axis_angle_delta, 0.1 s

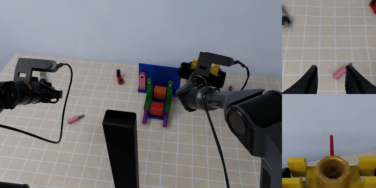R 491 -163 168, 91 -24 -33, -25 -97 3, 90. L 287 298 206, 72 2 -69, 2 -100 0, 27. Camera -191 -49 766, 67 10 -74, 15 -99 0

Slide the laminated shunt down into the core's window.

right position: -2.5 7.1 3.7; rotation: 0.19 -0.29 0.94 5.4; gripper: 7.6
left gripper: 2.8
